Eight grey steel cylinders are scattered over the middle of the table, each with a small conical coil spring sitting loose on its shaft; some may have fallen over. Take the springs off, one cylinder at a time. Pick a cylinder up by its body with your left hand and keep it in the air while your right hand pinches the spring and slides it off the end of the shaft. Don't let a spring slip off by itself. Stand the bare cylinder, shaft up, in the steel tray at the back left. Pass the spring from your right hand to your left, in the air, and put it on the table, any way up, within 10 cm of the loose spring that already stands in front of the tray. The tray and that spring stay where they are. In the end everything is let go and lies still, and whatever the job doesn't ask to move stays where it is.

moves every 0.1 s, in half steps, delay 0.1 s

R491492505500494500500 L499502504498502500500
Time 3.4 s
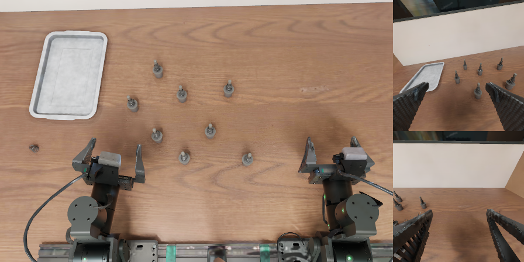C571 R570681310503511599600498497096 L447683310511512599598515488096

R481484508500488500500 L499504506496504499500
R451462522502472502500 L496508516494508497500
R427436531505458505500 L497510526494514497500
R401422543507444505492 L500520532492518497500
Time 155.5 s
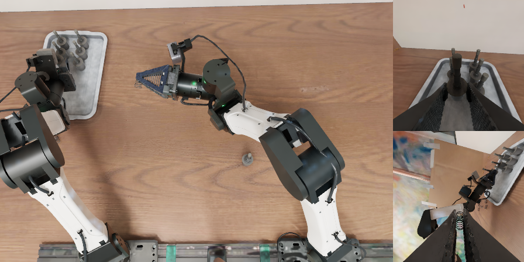C571 R459673346401493515496597523014 L391712383491532594600500510026

R492566503460508495500 L471530524504482501490
R494560501471506494500 L475510521506488501490
R496558501479504493500 L476504517506490501490
R496556501485502492500 L476502513504490501490
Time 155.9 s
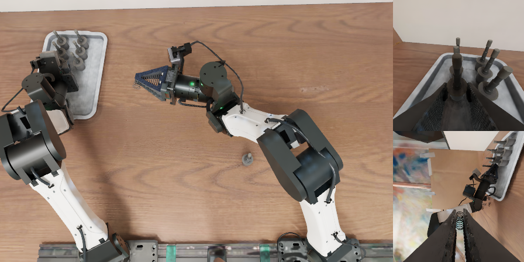C571 R458674347402494519495600507015 L390717385487532594599500514026

R496556499487502492500 L478502511504490501490
R496556499489502492500 L478504511504490501490
R496546497491502493500 L478504511504490499490
R496526497495500495500 L483504508502492498490
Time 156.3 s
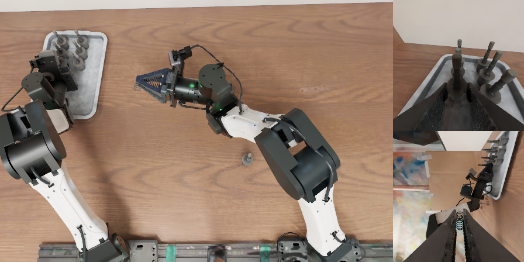C571 R457681347402498520498600502015 L388717386485531594599501516026

R498506500 L490504503
L494500501
L496498501
hold
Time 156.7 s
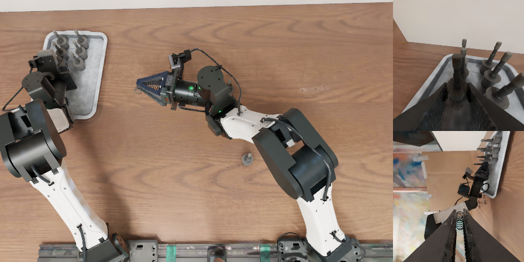C571 R457681347402499520499600501015 L387718387483531594598500518026

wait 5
L500506498
L500512500
L500516500
L500514500
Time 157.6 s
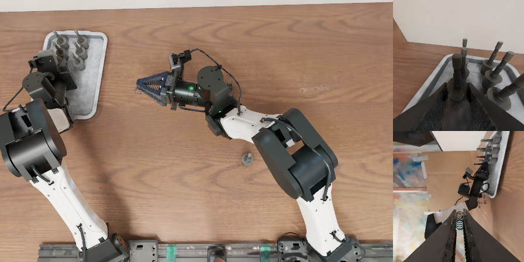C571 R457682347402499520499600501015 L387719387483531594598500518026

L500506500
hold
L500496500502500502514
L500496500502500502514
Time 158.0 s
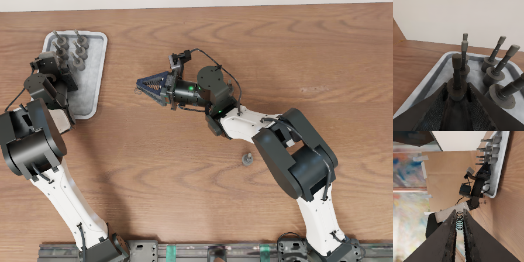C571 R457682347402499520499600501015 L387720387483530594598500518029

L500500498500500500509
L503506496
L503492494
L503474492
L505430474
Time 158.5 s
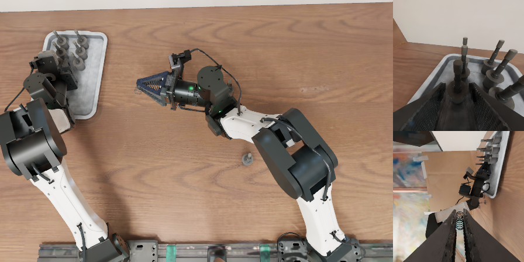C571 R457682347402499520499600501015 L387720387483530594598500518038

L509380461
L531348432501508504500
L549352406497514506500
L570390382489522505500
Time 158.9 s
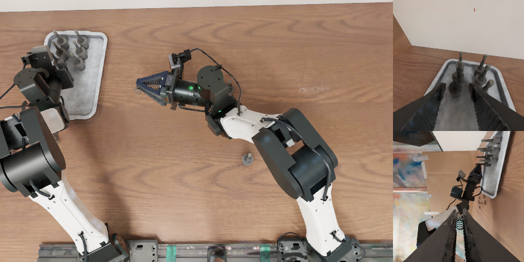C571 R457681347402499520499600501015 L390705380484534593598499518038

L583416374485528504500
L596434372483532504500
L602438370483536506500
R490500503 L609440377483538506500
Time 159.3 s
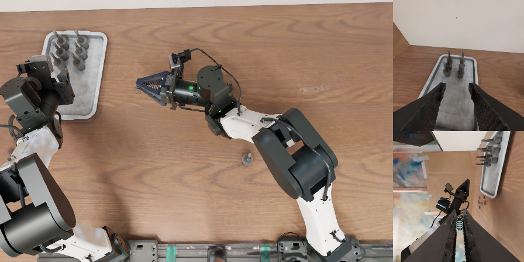C571 R457681347402499520499600501015 L405690357496546589600500505038

R477500505 L612444384485540506500
R451500508 L626456406485540506495
R426500508 L637470423485540506495
R422498510 L633490459487536504495
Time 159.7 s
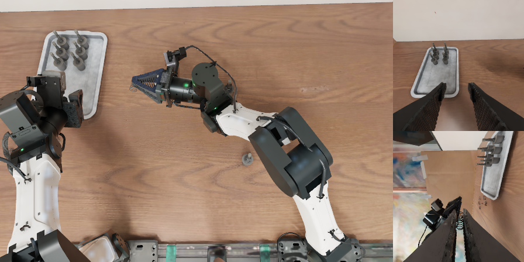C571 R452681348402499518499600501015 L420682342508556583599500490035

R430496513 L611500485490528503500
R454496514502506502500 L571510497492516503500
R470496512502508502500 L542508504494506503500
R485500508500506500500 L516502504
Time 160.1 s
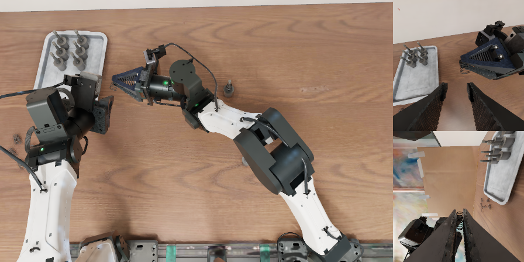C571 R441681350402498517498600502015 L439682339521560577596501472032

R491502505 L506502503
R494502503
R496502501
R496504501 L504498499
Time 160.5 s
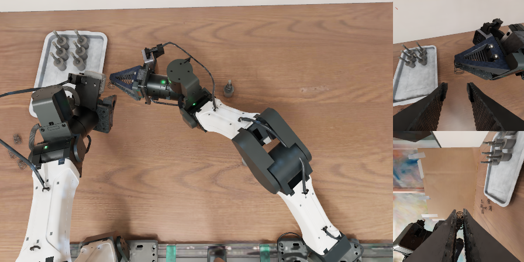C571 R441681350402498518499600502015 L439682339520561577596502473032

R496502499 L504498499
R496502499
hold
hold
